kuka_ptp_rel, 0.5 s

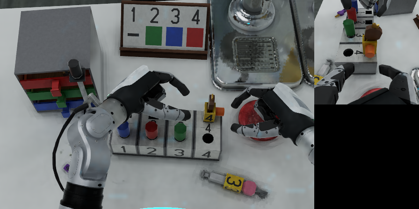R joints -15 -36 2 35 -10 -25 25, 371 -141 87, 4 86 -51, 100 -6 -2, 40, tips 11 105 171, 8 166 178, -1 112 105, -22 117 102, -41 128 102. L joints -24 2 -4 -3 40 31 -47, 374 -31 134, -11 -95 -30, 97 -3 -25, 51, tips 13 101 165, 19 174 178, 17 111 102, 38 117 97, 57 126 93. Camera -18 -4 843, 48 3 -88, 2 -100 -3

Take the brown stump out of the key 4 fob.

R: PTP_REL {A1 -0.05, A2 0.16, A3 -0.17, A4 0.52, A5 -0.25, A6 -0.45, A7 -0.07}
R: GRIP(37.2)
L: PTP_REL {A1 -2.43, A2 -1.23, A3 1.05, A4 8.64, A5 -2.36, A6 -4.65, A7 4.01}
L: GRIP(47.8)
